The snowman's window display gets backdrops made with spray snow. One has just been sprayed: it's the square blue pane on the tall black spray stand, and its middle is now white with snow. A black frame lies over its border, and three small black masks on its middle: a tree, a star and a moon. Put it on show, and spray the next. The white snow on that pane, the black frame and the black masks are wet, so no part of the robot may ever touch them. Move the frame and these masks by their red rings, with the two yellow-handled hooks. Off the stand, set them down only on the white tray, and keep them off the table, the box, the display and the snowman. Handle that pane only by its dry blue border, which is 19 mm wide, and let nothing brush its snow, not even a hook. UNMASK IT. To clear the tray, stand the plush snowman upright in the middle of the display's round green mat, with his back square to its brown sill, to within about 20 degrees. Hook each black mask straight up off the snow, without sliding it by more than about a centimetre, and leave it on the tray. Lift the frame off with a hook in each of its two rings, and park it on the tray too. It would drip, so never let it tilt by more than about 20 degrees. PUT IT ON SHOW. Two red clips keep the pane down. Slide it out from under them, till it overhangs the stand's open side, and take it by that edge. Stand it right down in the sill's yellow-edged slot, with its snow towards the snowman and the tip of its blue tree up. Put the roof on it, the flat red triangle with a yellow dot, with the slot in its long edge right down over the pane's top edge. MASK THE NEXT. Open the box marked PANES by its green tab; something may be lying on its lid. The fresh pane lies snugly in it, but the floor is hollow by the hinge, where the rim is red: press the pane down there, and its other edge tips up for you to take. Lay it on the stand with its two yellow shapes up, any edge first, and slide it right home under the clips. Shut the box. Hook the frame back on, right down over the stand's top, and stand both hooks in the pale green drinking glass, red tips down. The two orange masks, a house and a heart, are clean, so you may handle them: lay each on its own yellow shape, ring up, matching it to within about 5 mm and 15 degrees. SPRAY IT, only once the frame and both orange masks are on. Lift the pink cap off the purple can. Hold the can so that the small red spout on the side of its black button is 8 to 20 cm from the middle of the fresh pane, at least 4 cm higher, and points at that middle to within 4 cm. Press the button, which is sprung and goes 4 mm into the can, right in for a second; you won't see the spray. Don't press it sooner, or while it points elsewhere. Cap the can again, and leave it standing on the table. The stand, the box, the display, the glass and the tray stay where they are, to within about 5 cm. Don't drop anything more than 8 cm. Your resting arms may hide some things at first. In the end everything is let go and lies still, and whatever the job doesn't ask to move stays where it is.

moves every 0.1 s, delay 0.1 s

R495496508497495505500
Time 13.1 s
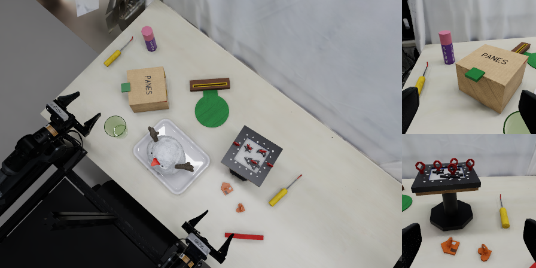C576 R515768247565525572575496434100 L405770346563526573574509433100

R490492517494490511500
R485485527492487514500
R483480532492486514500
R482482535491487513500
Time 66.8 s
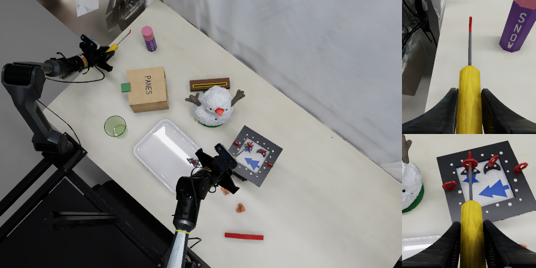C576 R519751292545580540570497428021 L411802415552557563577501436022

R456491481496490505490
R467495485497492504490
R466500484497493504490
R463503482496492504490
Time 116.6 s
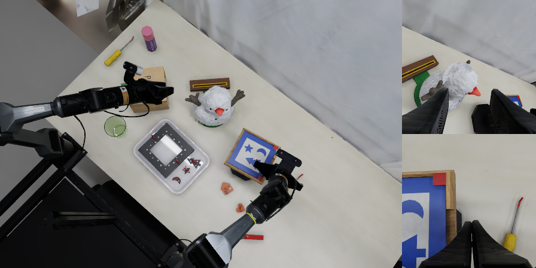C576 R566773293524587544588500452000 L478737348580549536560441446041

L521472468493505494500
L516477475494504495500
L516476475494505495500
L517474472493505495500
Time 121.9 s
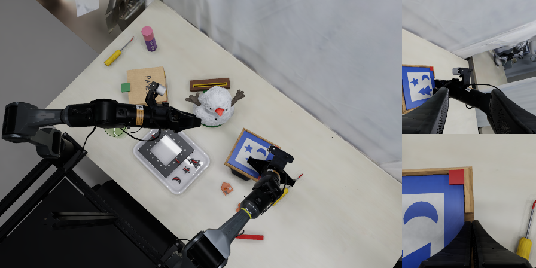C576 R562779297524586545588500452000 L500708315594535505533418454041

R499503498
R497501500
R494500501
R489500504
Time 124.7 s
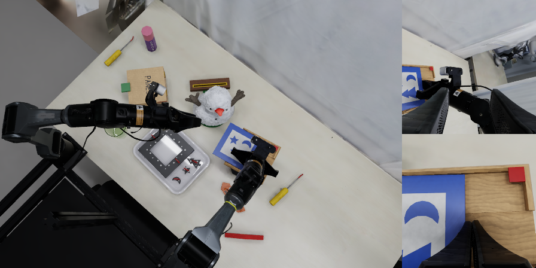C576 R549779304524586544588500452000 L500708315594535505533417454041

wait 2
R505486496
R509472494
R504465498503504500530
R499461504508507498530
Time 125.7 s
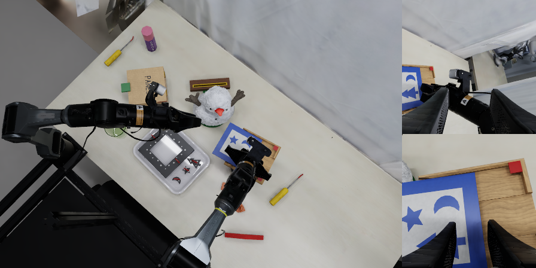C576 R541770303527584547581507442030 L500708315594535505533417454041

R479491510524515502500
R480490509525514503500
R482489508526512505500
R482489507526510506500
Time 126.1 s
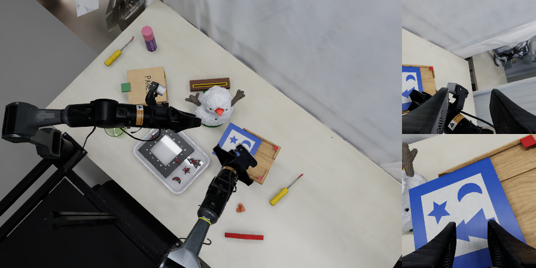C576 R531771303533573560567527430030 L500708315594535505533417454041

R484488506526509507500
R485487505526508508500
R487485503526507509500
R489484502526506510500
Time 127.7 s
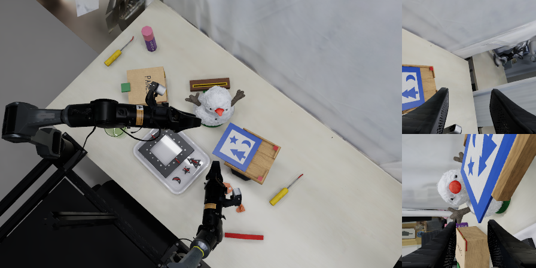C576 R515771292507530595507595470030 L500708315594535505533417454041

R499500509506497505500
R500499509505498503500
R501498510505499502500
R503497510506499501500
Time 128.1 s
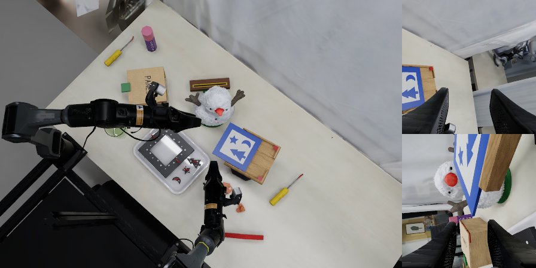C576 R514774293503529596502596471030 L500708315594535505533417454041

R503496511506499501500
R504493510506499500500
R504490508506500499500
R505489507506500498500
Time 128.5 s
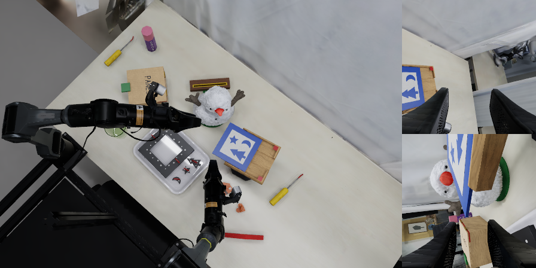C576 R514776294502529596499596471030 L500708315594535505533417454041

R505489507505500498500
R504489506505500498500
R504489506505500498500
R504491505504500499500
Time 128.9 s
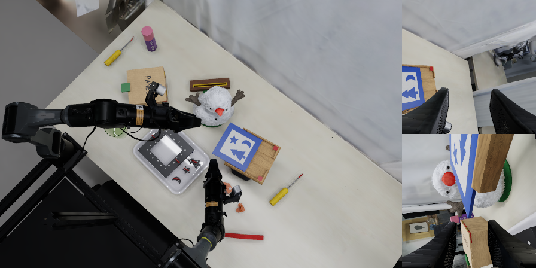C576 R514775295502527596500596473030 L500708315594535505533417454041

R503494503
R502497501
hold
hold
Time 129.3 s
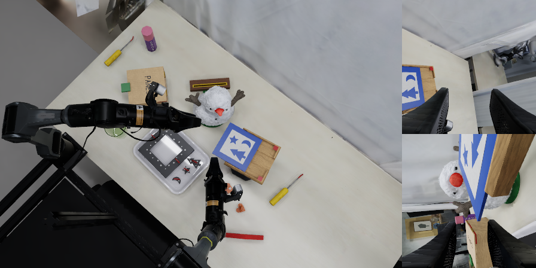C576 R515773296502525597501597475030 L500708315594535505533417454041

hold
R499506506501501500500
R498512513501502501500
R498512517
R500510518501503500500
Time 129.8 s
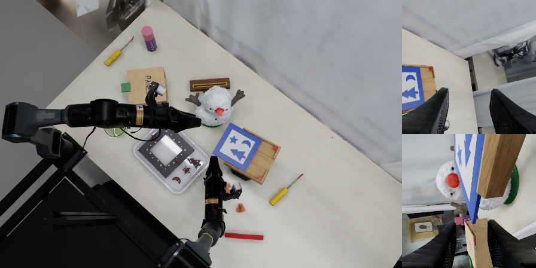C576 R514776298503524597499597476030 L500708315594535505533417454041

R501505518
R501502517
R501500512
R501501509
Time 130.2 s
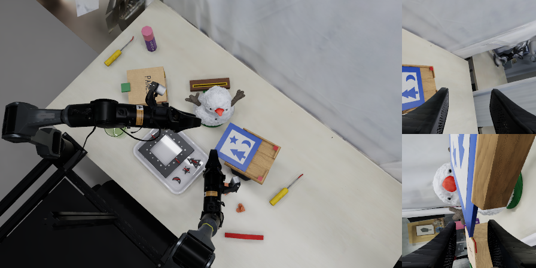C576 R514778304504523597499597477030 L500708315594535505533417454041

R501502508
R500503508
R501504507
R501503504498500500470
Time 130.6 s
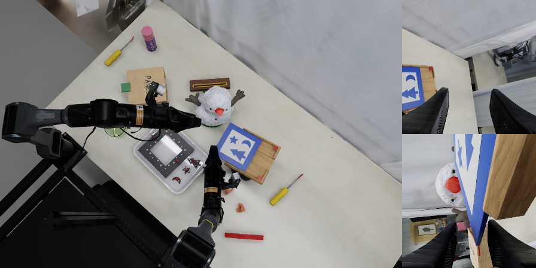C576 R514777308504522598499598478030 L500708315594535505533417454041

R501502502498500499470
R500502500498500500485
R500505498497501502500
R500508497495501503500
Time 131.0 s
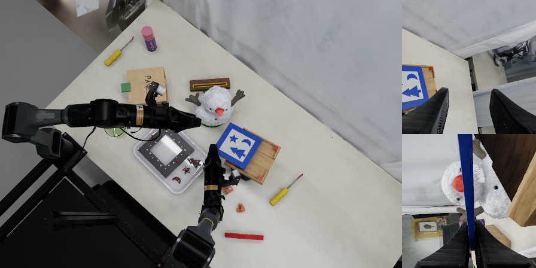C576 R514775309504519598502598481004 L500708315594535505533417454041

R500507497495501503500
R501507497495501503497
R501508497495501502497
R500508497496501502497
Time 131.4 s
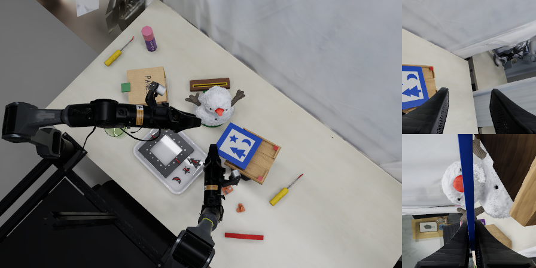C576 R514775309504519598502598481004 L500708315594535505533417454041

R501508497496502502497
R501508497496501502497
R501508496496501502497
R500507497496501502497
R500507497497501502497
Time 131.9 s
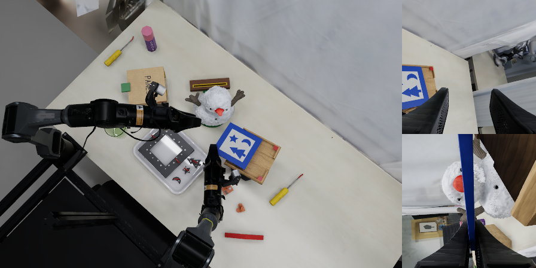C576 R514775309504520598501598480004 L500708315594535505533417454041

R500506497497501501497
R500506498
R500506498
R500506498
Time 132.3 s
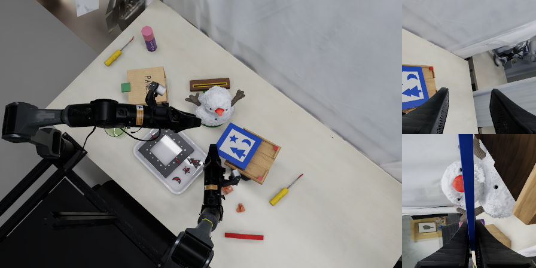C576 R514775309504520598501598480004 L500708315594535505533417454041

R500505498
R500505498
R500505498
R500505498
R500504498
R500504499
R500503499
R500489499 L512499499
R500476499 L524499498
R500466499 L534500497
R500457501 L538504497
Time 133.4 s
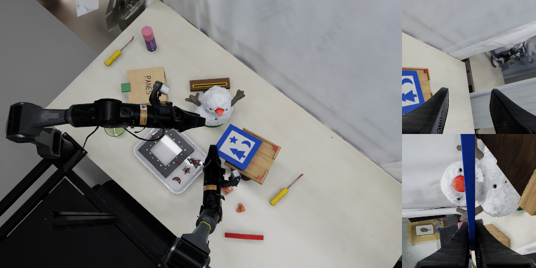C576 R514773308505525597499597475004 L504706315594533504531416455041

R501447506510501501497 L526506498
R502439512517503501497 L513506499
R500439514520502498497 L504505500
R500428517525502497497 L502504500
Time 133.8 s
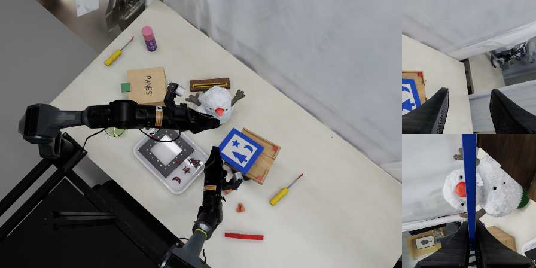C576 R516769306510530595487595472004 L512707314594534504532417455041

R500419519528502497497 L501504500
R499427516525501495497 L501504500
R498432514523499494497 L501503500
R497427513525501495497
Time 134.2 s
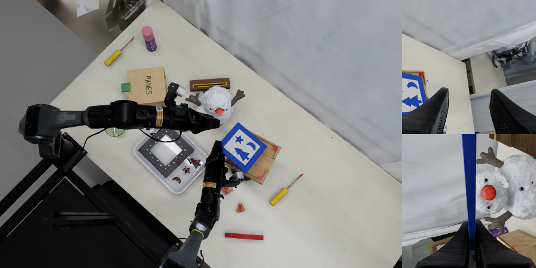C576 R518760309516520597479596484004 L512708314594535504533417455041

R498417515529503496497
R498424513526501494497
R498429509524501492497
R498424509526502492497
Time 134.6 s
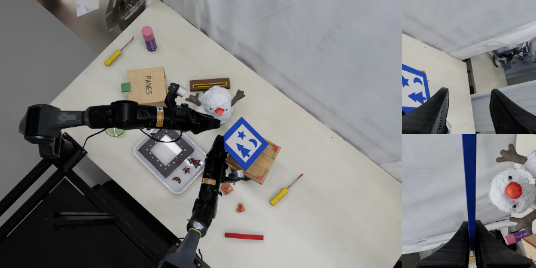C576 R519752312522511597473596495004 L512708314594535504533417455041

R498413510530504494497
R498419508527503493497
R498424505525502491497
R499421503526503492497
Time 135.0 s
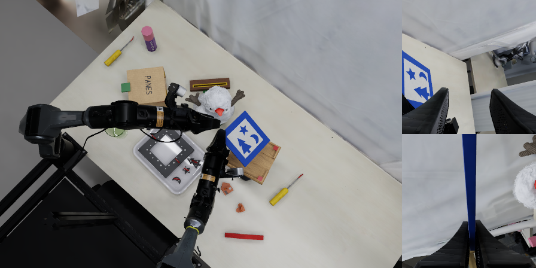C576 R520744314527502596468594507004 L512708314594535504533417455041

R498427502524502491497
R499422501526504492497
R499420500526505492497
R498427499523504490497
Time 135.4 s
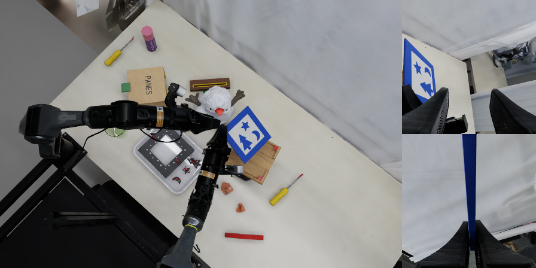C576 R520738316531495595464592516004 L512708314594535504533417455041

R498435497520503489497
R498436496520503490497
R498432496522503490497
R499431495522504491497
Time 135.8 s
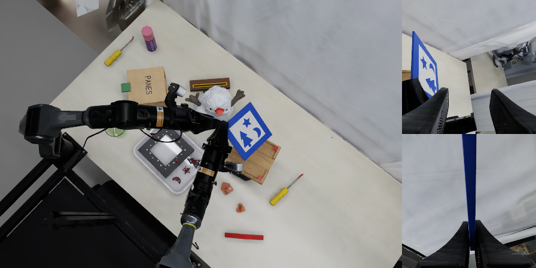C576 R521732317534490593462590523004 L512708314594535504533417455041

R499433494521504490497
R499436494520504490497
R499438493519504489497
R499439493519504489497
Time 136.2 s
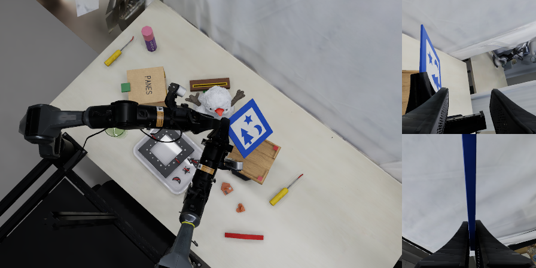C576 R522727318537485592460587530004 L512708314594535504533417455041

R499440493519504489497
R499440493519504490497
R498444492517504489497
R498449492516504489497
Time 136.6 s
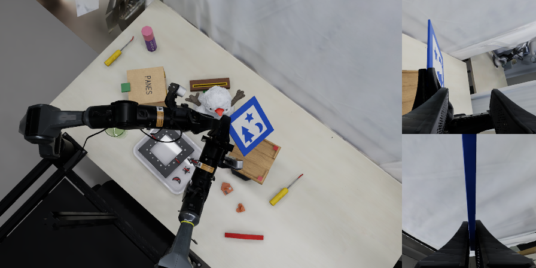C576 R522724318539482590460585534004 L512708314594535504533417455041

R498451492515503488497
R498451491515503488497
R498452491515503488497
R498452492515503488497
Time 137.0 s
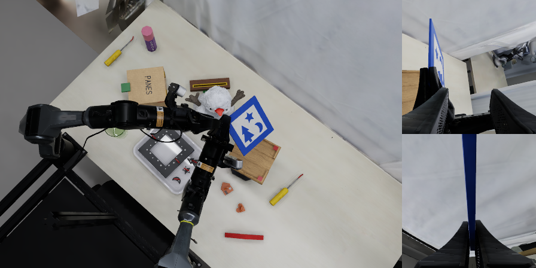C576 R522722318539480590461585536004 L512708314594535504533417455041

R498457492513503489497
R498468492510502492497
R498479493507501495497
R498487495505500497497
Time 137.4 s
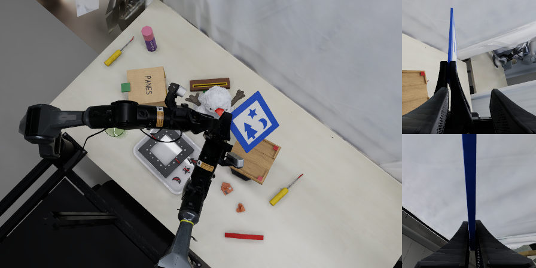C576 R522714317539469587468584544004 L512708314594535504533417455041

R499492497503500499497
R500496498
hold
hold
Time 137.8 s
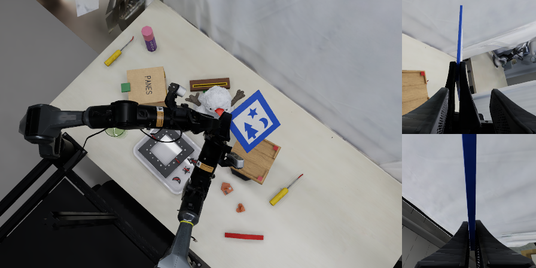C576 R521712316538466586470583546004 L512708314594535504533417455041

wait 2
L504507505500499500500
L507512508
L508513509
L511514507
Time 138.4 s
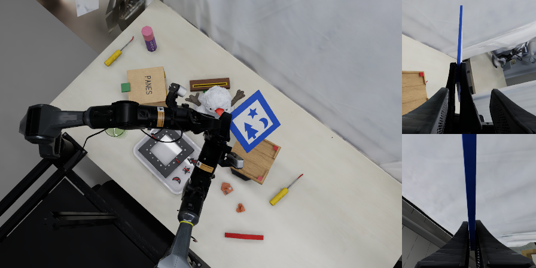C576 R521712316538466586470583546004 L513709314594534505533417454041

L512512505
L512509504
L508503503
L507500503
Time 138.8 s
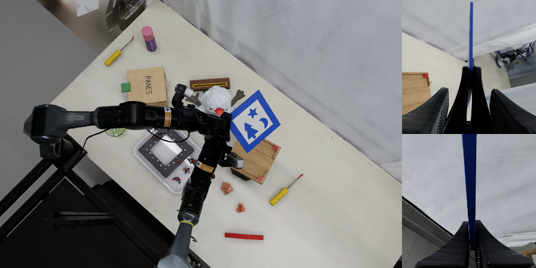C576 R521712316538466586469583547004 L517713315593536505534418454041

L508499503
L509500503
L509502503
L507502503
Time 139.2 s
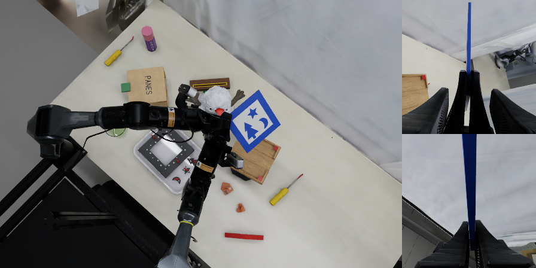C576 R521712316538466586469583547004 L519713315593535505534418454041

L505501503500499500460
L502501503500499500460
L501500503499500500464
L501500504499499500464
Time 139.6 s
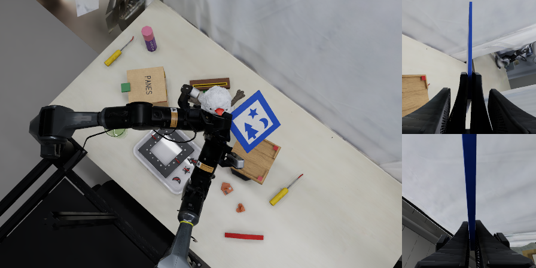C576 R521712316539466586469583547004 L520714315593536505534418454037

L501500503499500500464
L501500503
L501500503
L501499503
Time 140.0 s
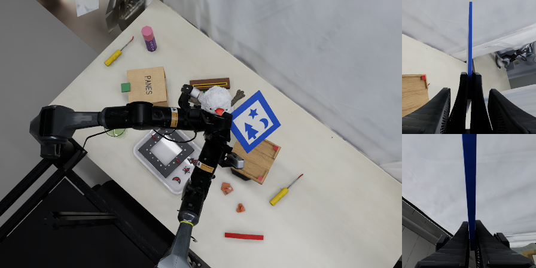C576 R522712316539466586469583547004 L520714315593536505534418454037

L500499503
L500499503
L500499503
L500499502
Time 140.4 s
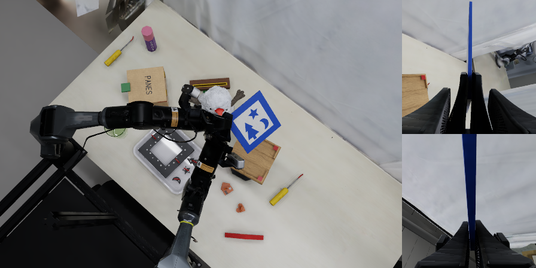C576 R522712316539466586469583547004 L521714315593536504534418455037

L500499502
L500499502
L500499502
L500499502
L500499502
L500499502
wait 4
L500499501500499499514
L500500501500499499512
L500500501500499500509
R503500499 L499502492
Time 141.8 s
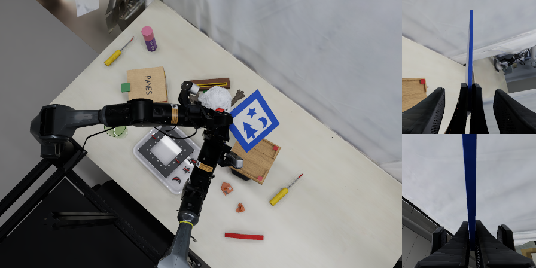C576 R520712317538466586469583546004 L521713319594535507534416457048

R505500499 L499503488502503501500
R505500499 L499504488501503501500
R504500499 L488500490
R502500499 L477496492
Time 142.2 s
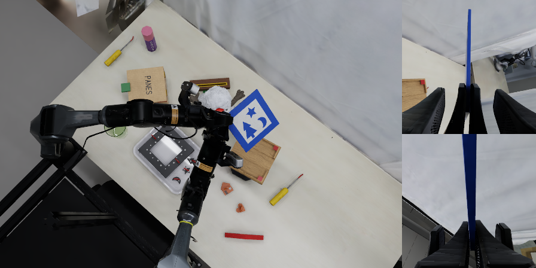C576 R520712317537466586469583546004 L520714317593536506534417456048

R502500499 L470490495
R502500499 L470486497
L479489499
R495501496499500499497 L491491506499500499488
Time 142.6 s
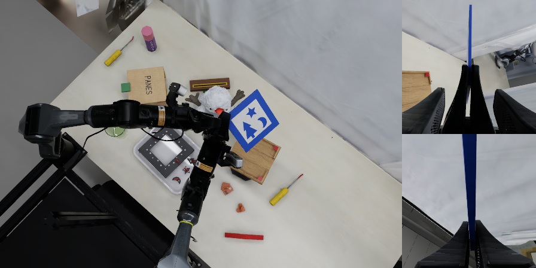C576 R520712317538466586469583546004 L512711316593536505534417455048

R490502494498499498497 L499492510498500499488
R489503494498498497497 L502494510498500499494
R489506495497498498497 L504494511
R489507497497498498497 L506497510498500500500
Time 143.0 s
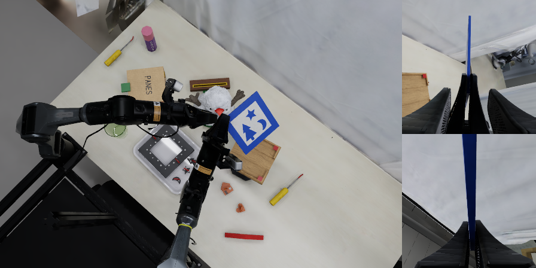C576 R519711314537466586470583546004 L511708318594534505532416456036

R488506498497497498497 L507499509
R489506498496497498497 L507499508497500500500
R490506498496498498497 L507499508
R489508499496498498497 L506498508
